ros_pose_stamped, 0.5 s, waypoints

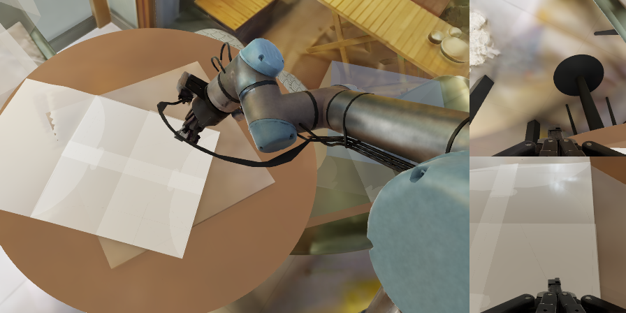R 593 -92 47, 11 44 -89, 85 -51 -14, 0. L 639 397 9, -33 -47 -82, 82 -57 0, 1. Camera 217 52 751, 36 -31 -88, -36 -91 18
right_pose: {position: {x: 0.5933, y: -0.0916, z: 0.0469}, orientation: {x: -0.853, y: -0.468, z: -0.158, w: 0.170}}
right_gripper: {position: 0.0000}
left_pose: {position: {x: 0.6395, y: 0.3971, z: 0.0092}, orientation: {x: 0.845, y: 0.442, z: -0.267, w: 0.138}}
left_gripper: {position: 0.0005}

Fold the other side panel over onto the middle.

right_pose: {position: {x: 0.5919, y: -0.0920, z: 0.0450}, orientation: {x: -0.853, y: -0.468, z: -0.155, w: 0.170}}
left_pose: {position: {x: 0.6329, y: 0.3861, z: 0.0365}, orientation: {x: 0.845, y: 0.442, z: -0.267, w: 0.139}}
left_gripper: {position: 0.0000}
